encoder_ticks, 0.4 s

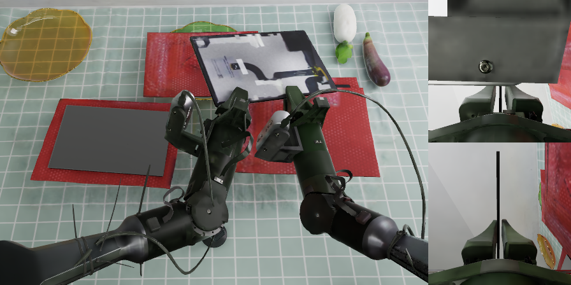R joints 43 83 -36 47 -50 -107, 368 -119 248, 99 16 -4, -8 26 -96, 6. L joints -65 93 -63 -78 -49 -14, 341 -25 278, 95 -27 -14, -7 26 -96, 12. Camera -8 1 813, 45 2 -89, 1 -100 -2
2538,2996,1634,2581,1484,835,6,1310,3102,1330,1159,1495,1885,12

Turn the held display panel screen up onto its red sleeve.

2537,2992,1636,2578,1480,842,0,1276,3069,1366,1141,1473,1890,31
